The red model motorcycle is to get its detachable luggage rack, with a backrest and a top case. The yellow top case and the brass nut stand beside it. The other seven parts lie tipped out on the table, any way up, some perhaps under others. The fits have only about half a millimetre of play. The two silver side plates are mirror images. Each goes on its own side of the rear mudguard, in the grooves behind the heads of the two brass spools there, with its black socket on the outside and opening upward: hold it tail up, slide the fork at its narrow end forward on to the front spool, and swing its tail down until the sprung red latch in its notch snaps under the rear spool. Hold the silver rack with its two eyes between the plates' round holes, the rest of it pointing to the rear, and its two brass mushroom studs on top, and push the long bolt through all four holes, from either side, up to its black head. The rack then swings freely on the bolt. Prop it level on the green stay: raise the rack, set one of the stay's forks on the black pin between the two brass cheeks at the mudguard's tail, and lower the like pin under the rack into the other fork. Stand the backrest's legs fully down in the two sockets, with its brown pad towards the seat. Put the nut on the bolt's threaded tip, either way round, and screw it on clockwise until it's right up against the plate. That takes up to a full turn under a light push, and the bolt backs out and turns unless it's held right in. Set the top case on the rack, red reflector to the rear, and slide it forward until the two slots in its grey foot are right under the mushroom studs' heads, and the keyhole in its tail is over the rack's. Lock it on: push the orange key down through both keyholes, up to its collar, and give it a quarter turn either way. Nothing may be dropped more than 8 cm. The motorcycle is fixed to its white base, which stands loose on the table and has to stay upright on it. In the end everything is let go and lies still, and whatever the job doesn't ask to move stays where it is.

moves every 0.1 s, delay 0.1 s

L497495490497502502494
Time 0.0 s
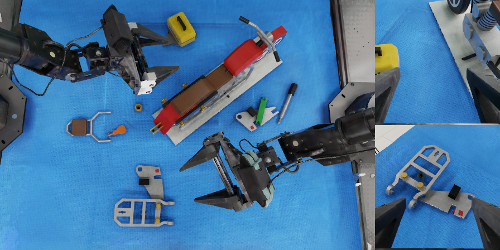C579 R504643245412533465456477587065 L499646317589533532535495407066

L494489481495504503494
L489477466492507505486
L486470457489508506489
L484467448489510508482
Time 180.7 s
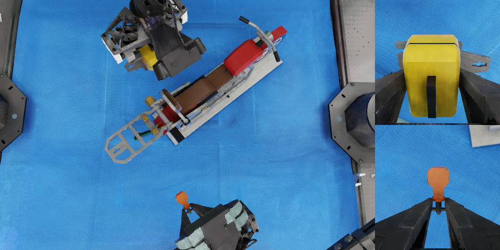C579 R505626238452567557580507559012 L483631308500600498419499442045

R495436502531482514490 L475468444501500495490
R495438502531484514490 L477473442500500496490
R496441501529486514490 L479476441500500496490
R498452500522490511490 L487487438500500499490
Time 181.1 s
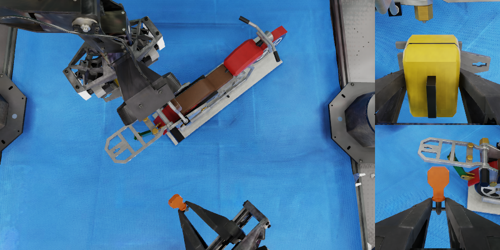C579 R502607240433536565567491574012 L475621289506600498420504441045

R499462499516493509490 L495495435500500501490
R501475497509496506490 L502507441500499503490
R502484497504498504490 L508515449500499503490
R503489496501498503490 L509519469
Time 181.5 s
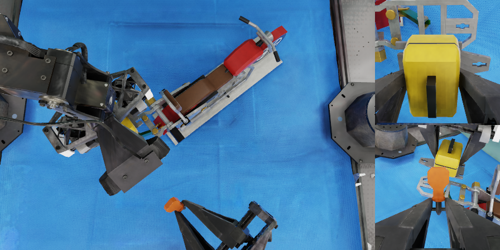C579 R501600240428523566564484575012 L473622268503600498420501440045

R503491496500498503490 L508520485
R503491496499499503490 L505513495
R503491495499499502490 L502510498
R502493496 L501506499
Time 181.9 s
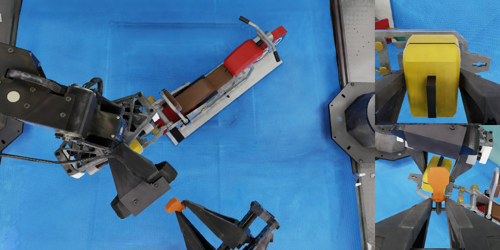C579 R502599240428522565563483576012 L475626264503600498420501440045

R501494498 L501505499
R500495499 L501504499
R499496499 L501504499
R499498499 L501503499
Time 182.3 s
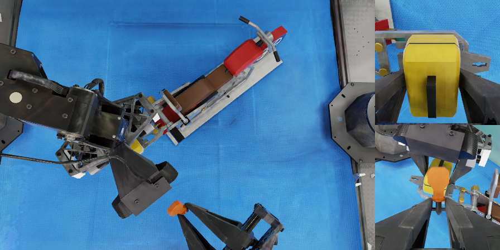C579 R502598239427521565563484576012 L475627264503600498420501439045

L501502499
hold
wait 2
L502501501
L504502503
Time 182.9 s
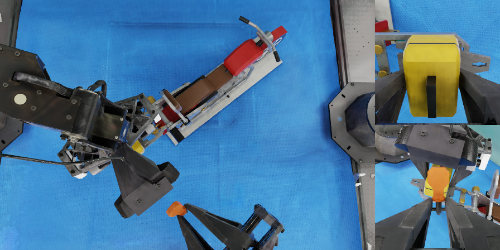C579 R502597239427521565563485576012 L475628264502600498421501439045

L506502505
L507502505501500499490
L508501506
L507499506
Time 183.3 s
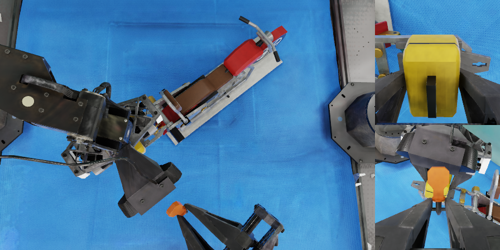C579 R502597239427521565563485576012 L476629265502600499420501439045

L506499505
L505499505
L505499505
L505499505
L505499505
L503499504
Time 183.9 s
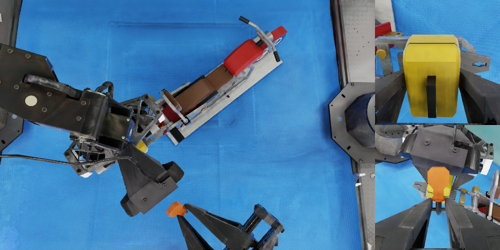C579 R502597239427521565563485576012 L477629265502600499421501439045

L502499502
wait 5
L501500501
L503500502
L504499503
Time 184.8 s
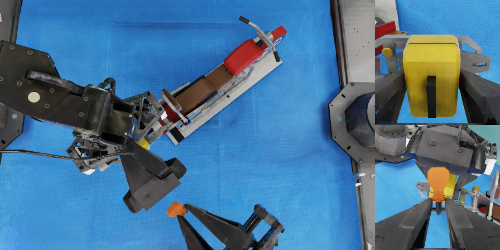C579 R502597239427521565563485576012 L478629266503600499420502439045

L505499504
L505500504
L505499504
L505499504
